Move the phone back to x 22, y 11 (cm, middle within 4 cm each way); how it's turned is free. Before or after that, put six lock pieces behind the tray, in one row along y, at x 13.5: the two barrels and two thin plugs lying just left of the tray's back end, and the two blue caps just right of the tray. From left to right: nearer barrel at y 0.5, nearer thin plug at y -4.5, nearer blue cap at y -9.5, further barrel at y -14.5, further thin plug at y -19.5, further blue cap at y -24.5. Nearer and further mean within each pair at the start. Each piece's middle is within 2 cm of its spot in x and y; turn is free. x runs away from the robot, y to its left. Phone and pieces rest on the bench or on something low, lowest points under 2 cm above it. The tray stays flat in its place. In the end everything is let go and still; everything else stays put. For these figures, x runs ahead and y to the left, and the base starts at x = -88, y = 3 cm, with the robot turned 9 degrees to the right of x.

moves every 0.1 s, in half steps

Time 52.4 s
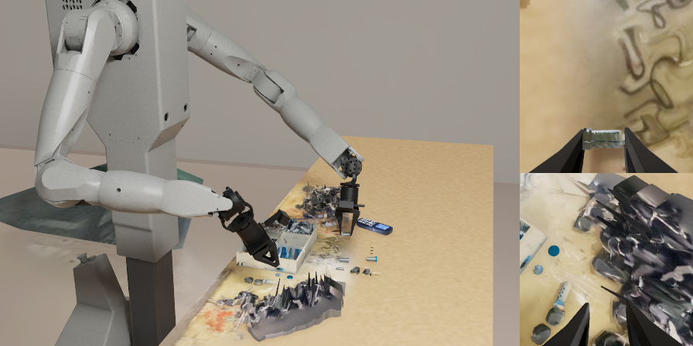C520 R511695600555582515526500403029e374643609 L570715683492594467403500522031e508618773 E500544

L505512502
R502496499 L503514503502500499490
L501508502
L497508499500502500504
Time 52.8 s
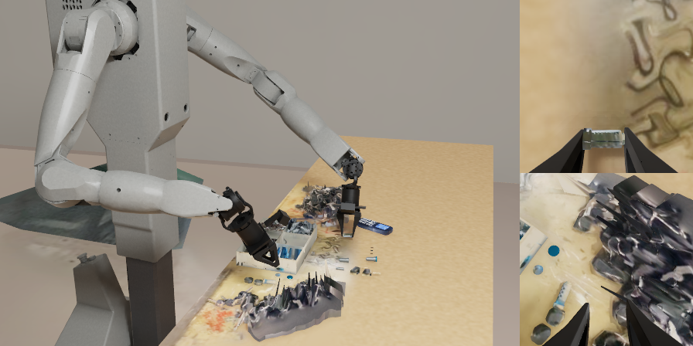C520 R511695600555582515526500403029e374643609 L571717683492594467402500522031e508618772 E500544

R500496500 L500512500
R500496500 L501512502502500499521
R500496500 L499510503502502499521
L498504501500502500513
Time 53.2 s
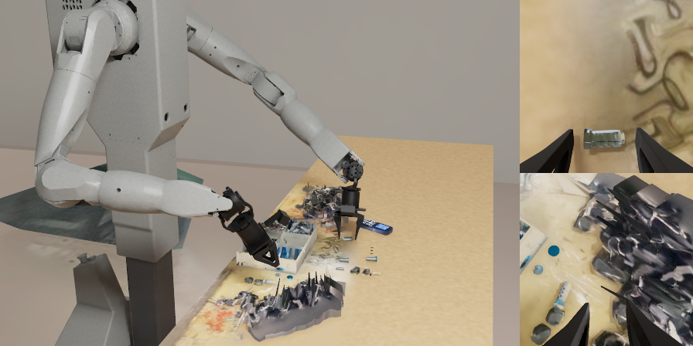C520 R511695600555582515526500403029e374643609 L571718683492594467402500522050e508619770 E500544

hold
hold
hold
hold
hold
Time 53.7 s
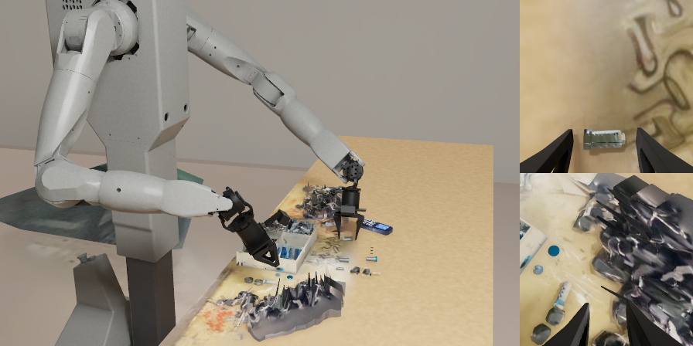C520 R511695600555582515526500403029e374643609 L572719683492594467403500522050e507619770 E500544

hold
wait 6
L500478500
L500460500
L492430507500498500500
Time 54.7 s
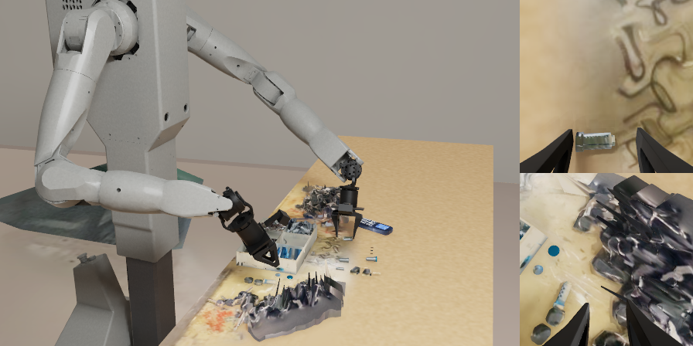C520 R511695600555582515526500403029e374643609 L569716682491594468403499523050e508618774 E500544

L491408521501494497500
L480432541499492498495
L466472555499492498495
L448504564503492501500
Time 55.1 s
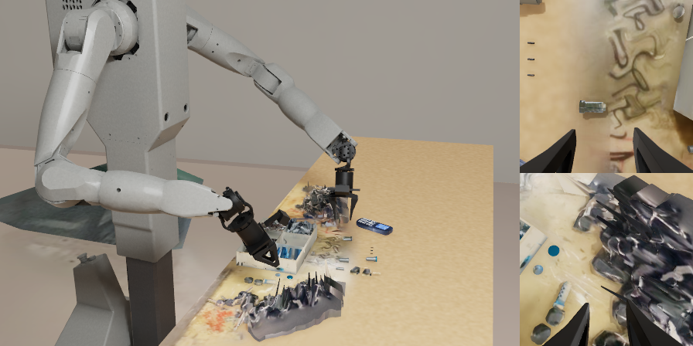C520 R511695600555582515526500403029e374643609 L566704689496594467402503519045e507614788 E500544

L429518565504494505500
L433510558502494504500
L441500552500494500500e463504569
L467496535e473502545
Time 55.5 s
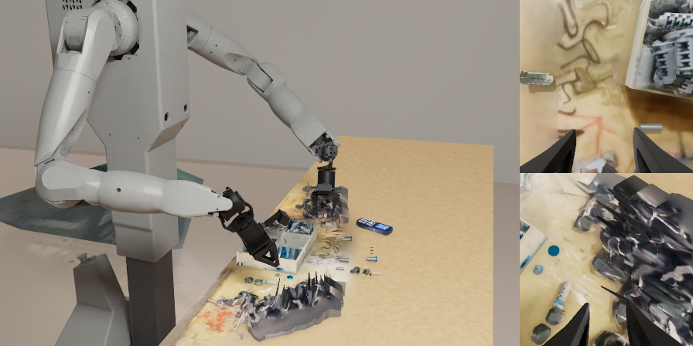C520 R511695600555582515526500403029e374643609 L553706698495594467401501515045e501616801 E500544

L465506531501496502495
L462512528501496502495
L461506520
L466508522501496502500
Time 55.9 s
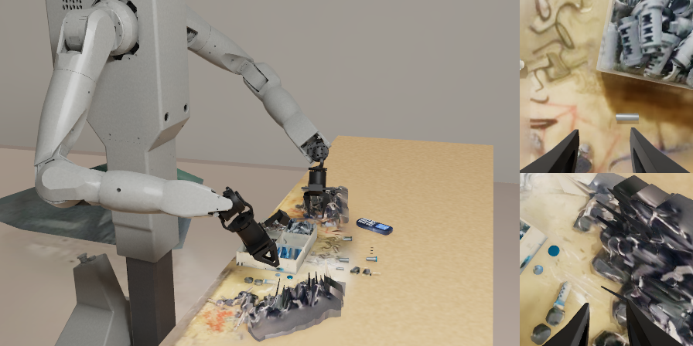C520 R511695600555582515526500403029e374643609 L547709702496594467401501514040e498617807 E500544

L478504520
R501496502 L484498513
L490500506
L493504503501496502500
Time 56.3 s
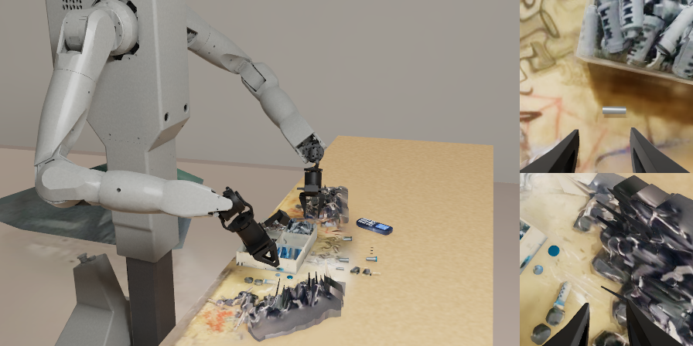C520 R511695600555582515526500403029e374643609 L544710705497594467401501513040e496617810 E500544

L490508502
L490508502
L490508502
L492506501
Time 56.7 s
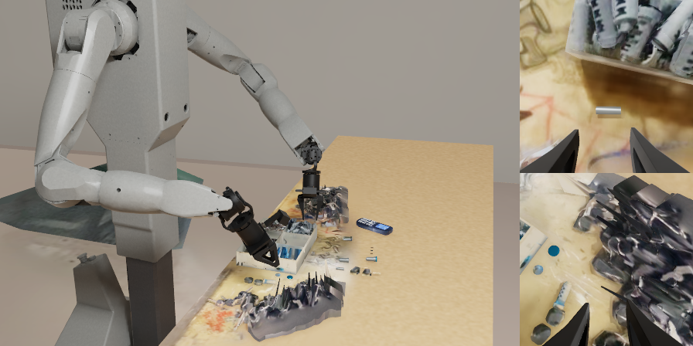C520 R511695600555582515526500403029e374643609 L543712705497594467401501512040e495618810 E500544

L496500500
hold
L500496500
L500496500
L500496500
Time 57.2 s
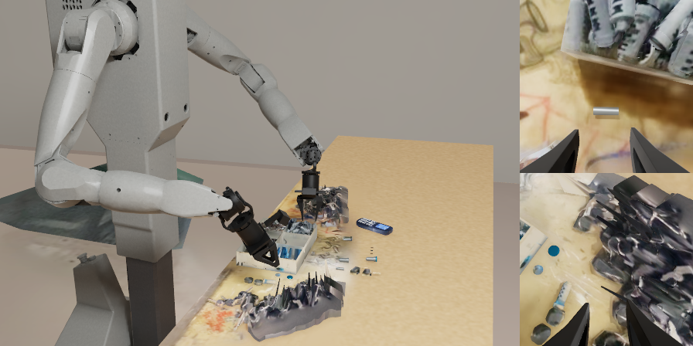C520 R511695600555582515526500403029e374643609 L542713705496594467401500512040e495618810 E500544

L500496500
L500496500
L500496500
L500496500
L500496500
L501496502
L500496500
L500496500
L500510494
L498524486
R499496498 L497528482
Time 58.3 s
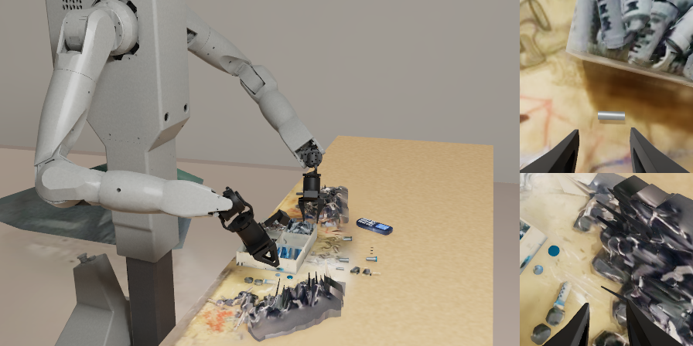C520 R511695600555582515526500403029e374643609 L543715704497595467401500510040e495619808 E500544

L491528482
L494522490
L498514496
L499506498499500498476
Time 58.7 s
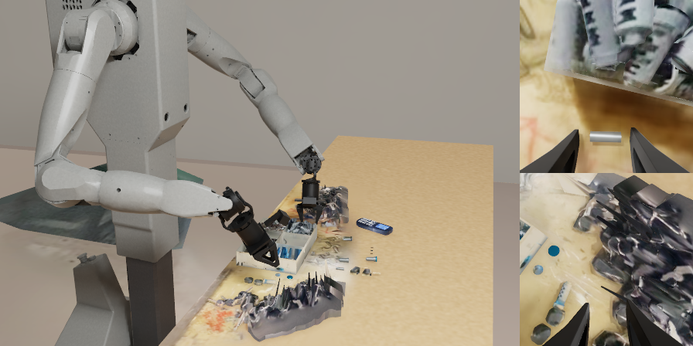C520 R511695600555582515526500403029e374643609 L542719702496594467401500511034e494622805 E500544

L500500500499500498476
R500496500 L496498500500500500489
L496498500500500500494
L496500502500502500494
L496500502500502500494
R500496500 L498486505500500500504
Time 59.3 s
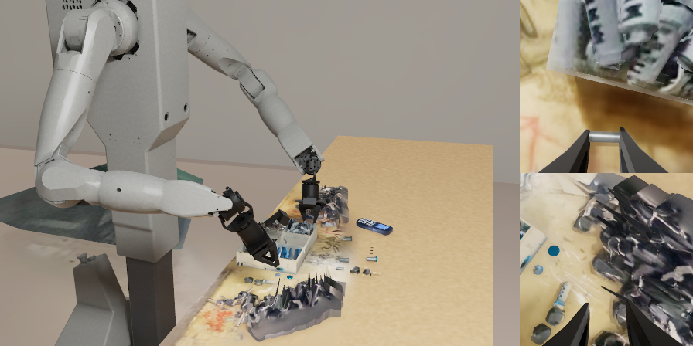C520 R511695600555582515526500403029e374643609 L542719702497594467401500510023e494622805 E500544

L499474509
L503444523
L511420537
L514440529
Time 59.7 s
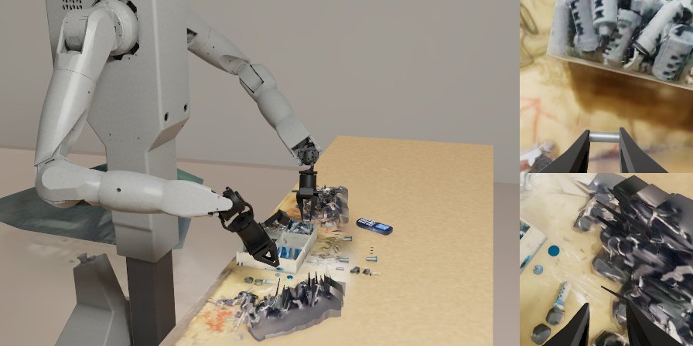C520 R511695600555582515526500403029e374643609 L541711706496594467401500511023e494618811 E500544

L516470513
L506492500
L496496495
L498496496
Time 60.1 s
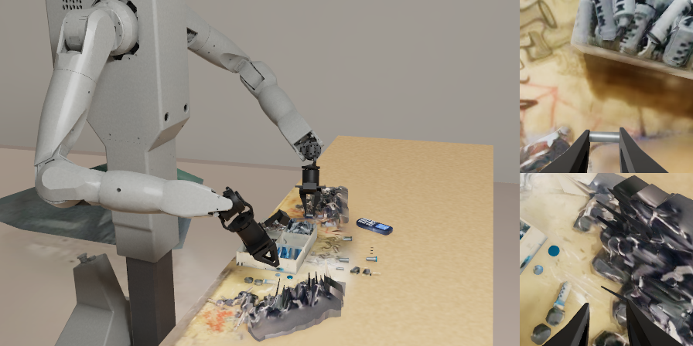C520 R511695600555582515526500403029e374643609 L543709707498594467401501510023e495616812 E500544

L499494498
L499494498
L500494500
L502494499
L502496499
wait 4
L500496500
hold
hold
L515496490500502500500
L530494479
L551490462499504498500
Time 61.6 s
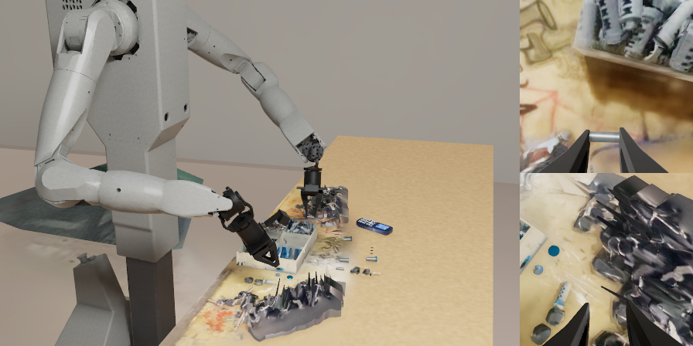C520 R511695600555582515526500403029e374643609 L544710706495595468401499511023e496617810 E500544

L561486449499506498500
L564486450498506496500
L557486444497506497500
L549492441499508498500
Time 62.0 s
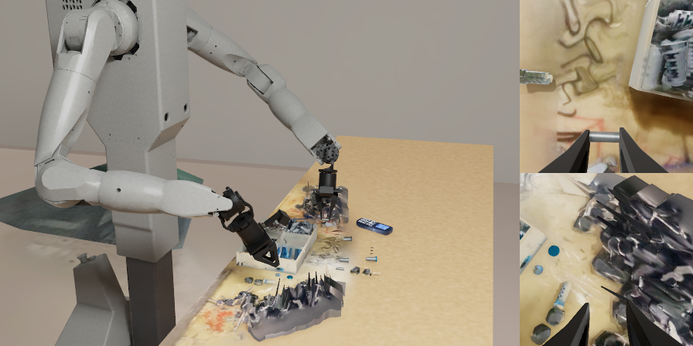C520 R511695600555582515526500403029e374643609 L556708696494594468401499514023e502617797 E500544

L551496438501508497500
L532490452499506498500
L526490448
R502496499 L527496444499506498500
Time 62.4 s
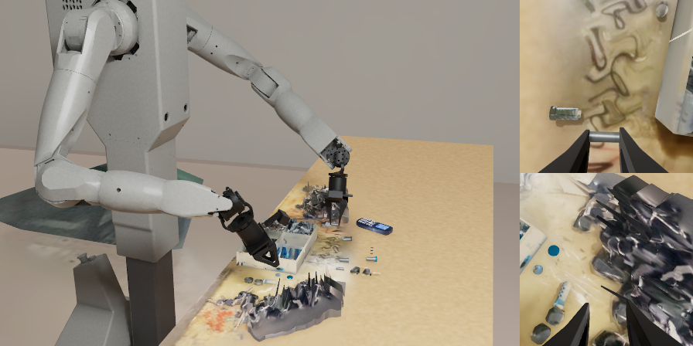C520 R511695600555582515526500403029e374643609 L562708686493594468402499518023e506618785 E500544

L535502436499506498500
L519492447497506499500
L515502451
L515518464499504498500
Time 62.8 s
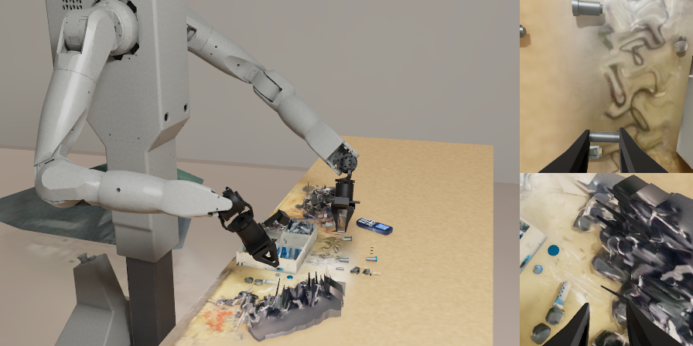C520 R511695600555582515526500403029e374643609 L565709676492594467402499521023e508618774 E500544

L518526471502504499500
L509518468
L507504474
L505504487
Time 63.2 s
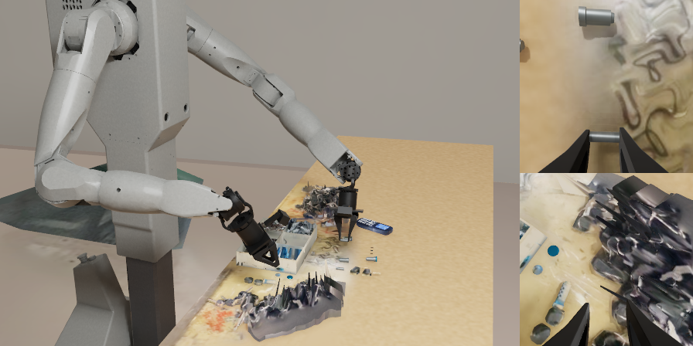C520 R511695600555582515526500403029e374643609 L567714671492594468402499522023e507619765 E500544

L506510498
L509516505
L503514503
L502510499
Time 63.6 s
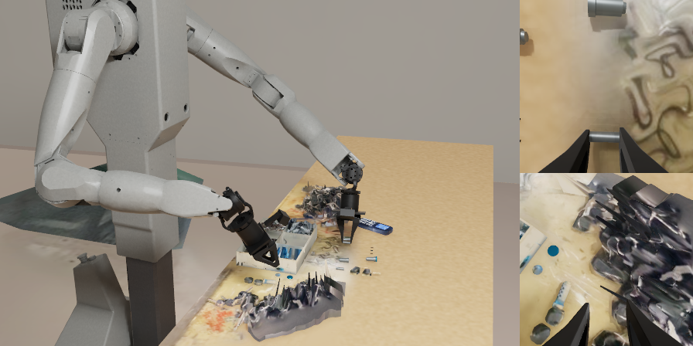C520 R511695600555582515526500403029e374643609 L569716671492594468402499521023e507620762 E500544

L498510496
L497514499
L498512501501502497516
L499508503501502497516
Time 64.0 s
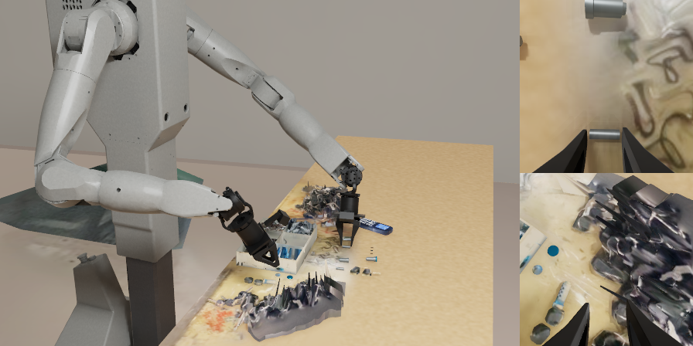C520 R511695600555582515526500403029e374643609 L569719671493594468402500522032e506620761 E500544

L499502503500502500511
hold
hold
hold
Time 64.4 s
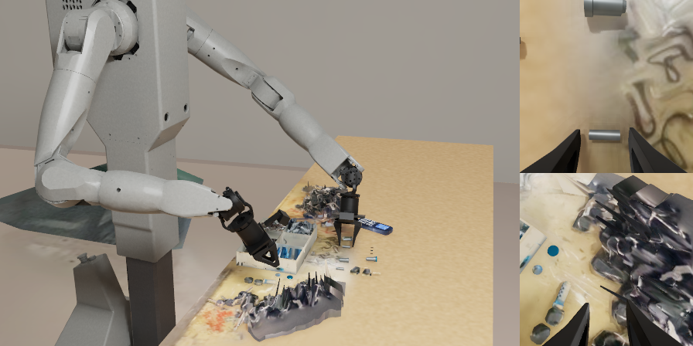C520 R511695600555582515526500403029e374643609 L569719671493594468403500522038e506621761 E500544

hold
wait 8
R500500515497488503500 L500476500
R501504528496478506500 L500456500
R504502524493474505500 L500436511
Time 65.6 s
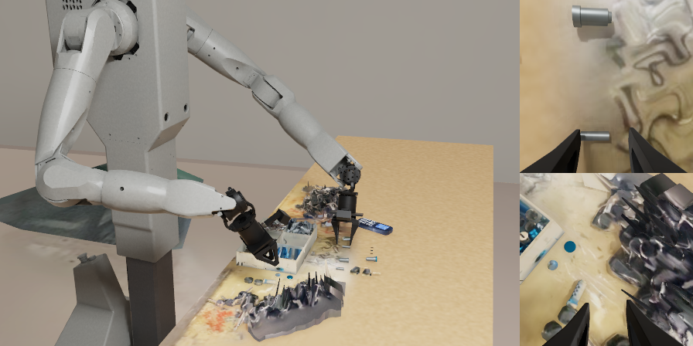C520 R510698606550584520536501407029e376641606 L566716670491594468403499524038e507620764 E500544

R508498514491476504500 L506424526499496498500
R506496510491478504500 L510422530
R506496510493478505500 L508444551501494497500
R504500516495478504500 L499462565
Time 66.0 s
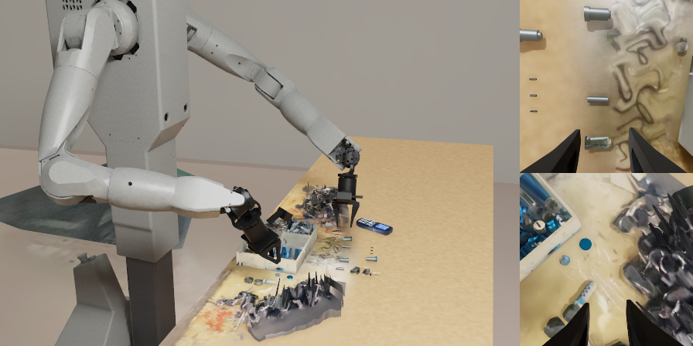C520 R511699611544587524551498414029e380638601 L567703677494594468402501522038e509616776 E500544

R506498515493478505500 L492472575
R505494507494486502500 L494486561501496502500
R507494508494486502500 L493490561
R505498513495480504500 L489484563500496500500
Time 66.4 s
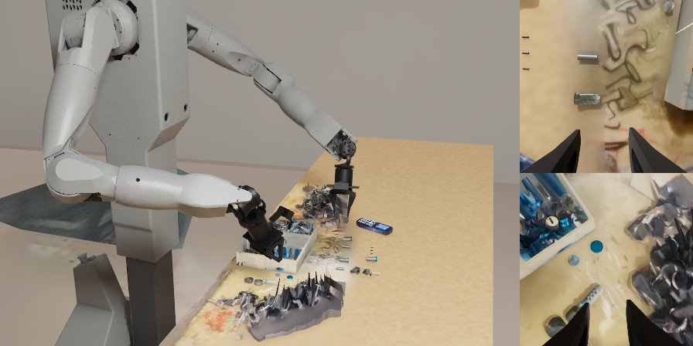C520 R512700614537589527562497422029e384635598 L566701690494595468402501521038e508614789 E500544

R501504519496476506500 L485478569498496501500e478490574
R507494508496486502500 L496486560e481494555
R507496506494486502500 L491492564503494501500
R505504511493478503500 L485490569
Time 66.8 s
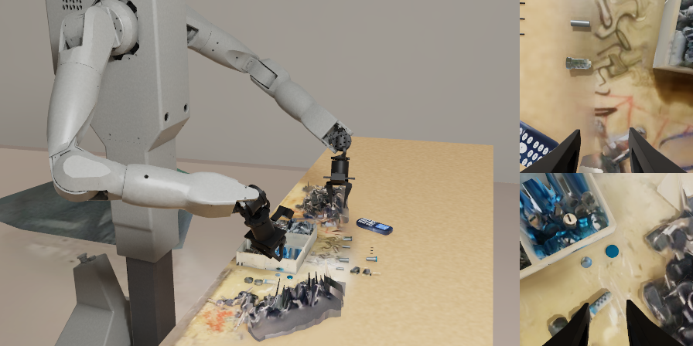C520 R512702618531591529573497431029e388633595 L564698701495594468402501518038e505612801 E500544

R504506516493476505500 L483482565
R507498506496488502500 L496486549
R510504509494482502500 L501486540500496500500
R505514517493472505500 L494486533
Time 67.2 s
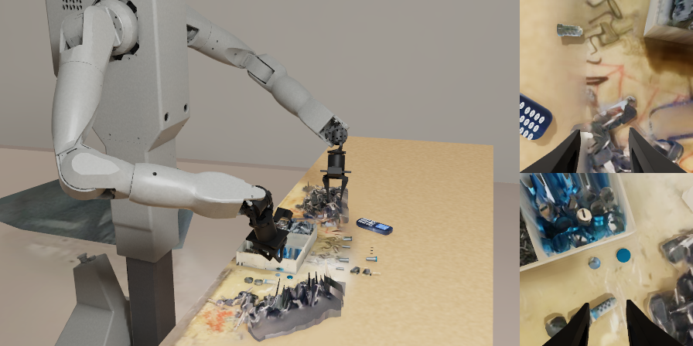C520 R512704620525592529580497441029e392632594 L563697711495595469401501517038e502610809 E500544

R506508515495478504500 L489488520
R512504513497482503500 L496494512
R510508509495480504500 L501494502
R509510507495482504500 L501494497
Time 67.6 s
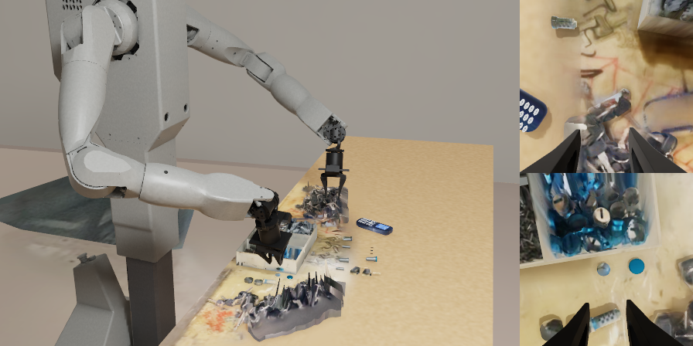C520 R512708623516594529589499455029e399631594 L562696714495595469401500517038e501609812 E500544

R507506512498486501500 L501494497
R506506510498488501500 L500492496
R503508507497490503500 L499494498
R505508507497490503500 L500494500
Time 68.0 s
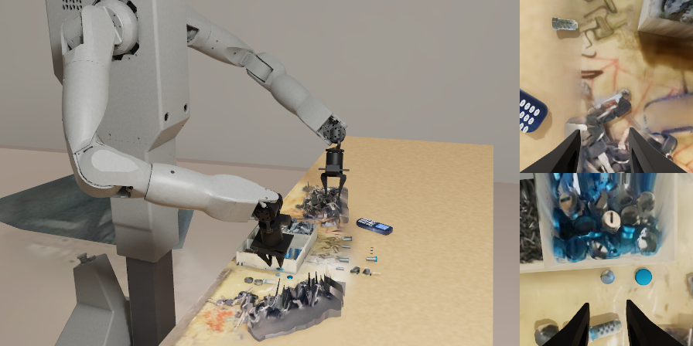C520 R512711625511595528593500464029e402631594 L562696714495595468401500516038e501609812 E500544

R506506509498488501500 L500494500
R505502507498492501500 L499496498
R502498504 L499496498
R503496501 L500496500
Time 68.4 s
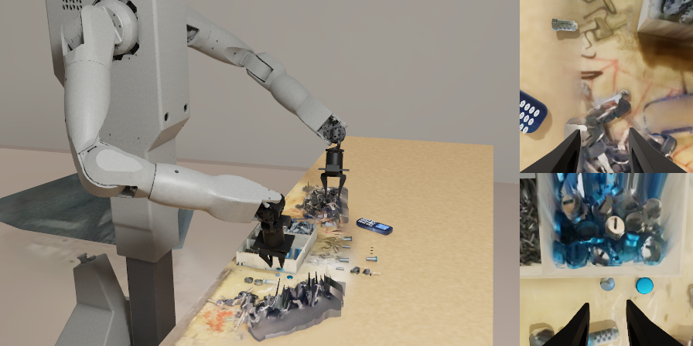C520 R513712626509596528595500468029e405631595 L562696714495595468401500516038e501609812 E500544

L500496500
L500496500
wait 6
L502496499
hold
hold
R500512506
R502526510
R502530514
R502526516
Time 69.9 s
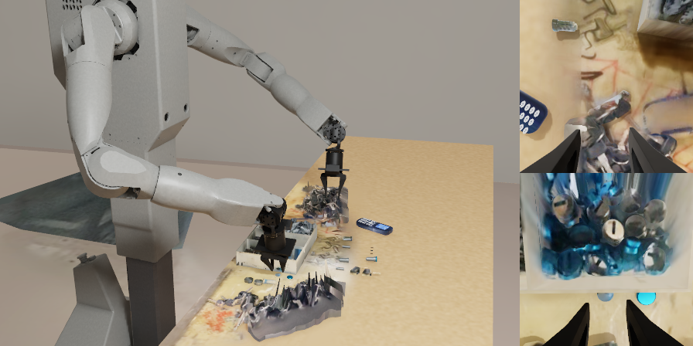C520 R514716627509596528595500468029e406632597 L562696714495595468401500516038e501609812 E500544

R500518511
R498516505
R497512503
R499510503
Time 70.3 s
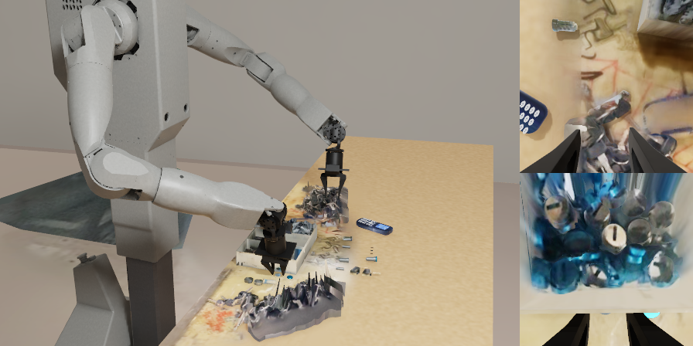C520 R514719628509596528595500468029e407633599 L562696714495595468401500516038e501609812 E500544

R500506504500500500479
R497502503500500500479
R496500502500500500491
R498500501500500500495
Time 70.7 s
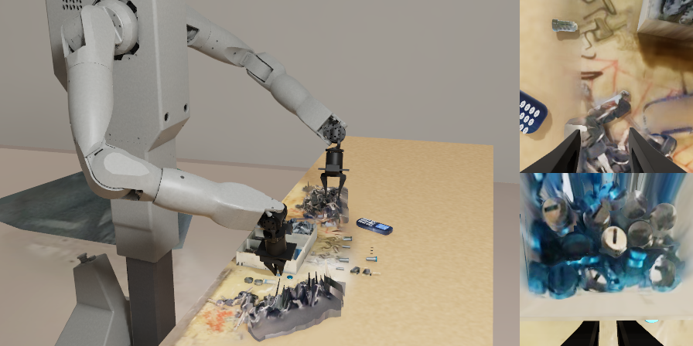C520 R514720628509596528595500468013e407633599 L562696714495595468401500516038e501609812 E500544

R497500499500500500495
R498498501500500500495
R497486497500500500504
R494474491
R491444478
R488422464
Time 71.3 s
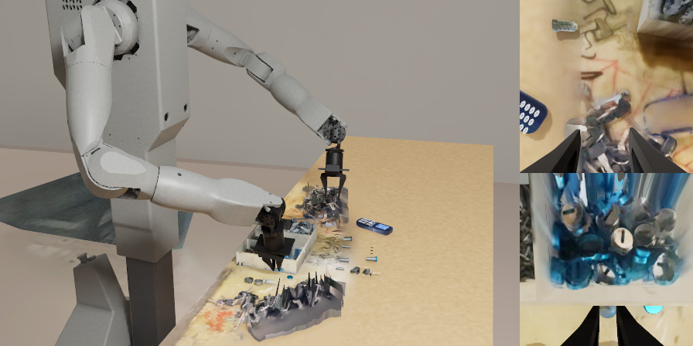C520 R512714628508596528595501469014e405632597 L562696714495595468401500516038e501609812 E500544

R495442465
R502476478
R503494497
R499498507
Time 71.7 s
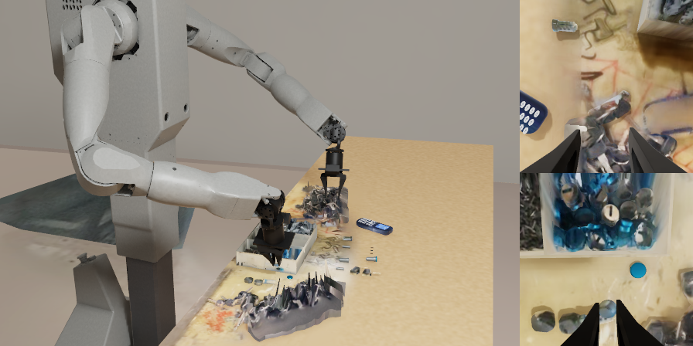C520 R513709623509596527595500468014e404629593 L562696714495595468401500517038e501609812 E500544

R499496507
R499496503
R500496500
R500494500
R500496500
R500496500
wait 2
R500496500
R500496500
hold
R511480506
R522464512
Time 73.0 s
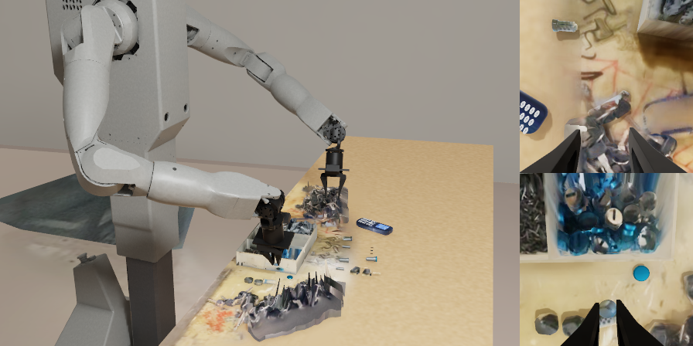C520 R512708624508596527595501468014e405629594 L562696714495595468401500517038e501609812 E500544

R544464528
R565466538
R573468548
R568480550
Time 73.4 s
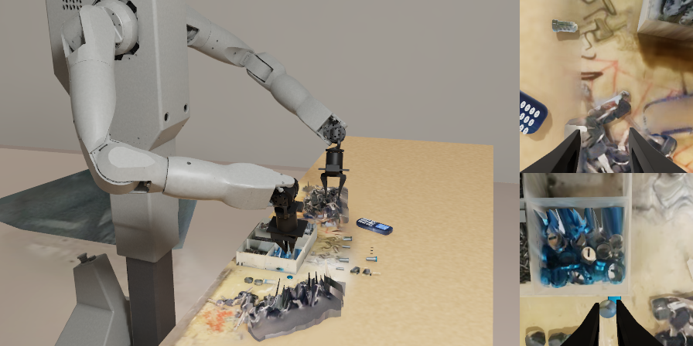C520 R523702632509596528595501468014e414630597 L562696713495595468401500517038e501609812 E500544

R566490546
R568494544
R550492532
R550490533
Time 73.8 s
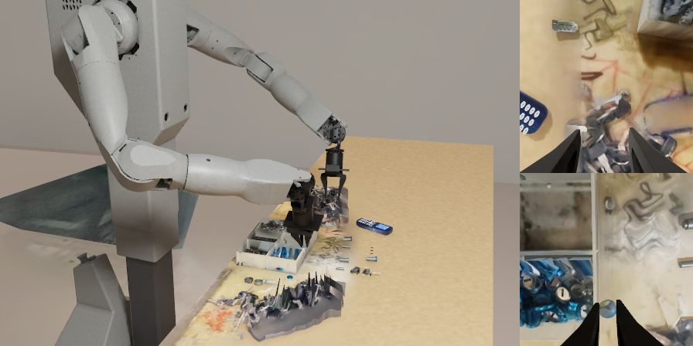C520 R534702640509595529595501468014e425631605 L562696713495595468401500517038e501609812 E500544

R555494534500502500500
R564496536
R551490540
R552488542
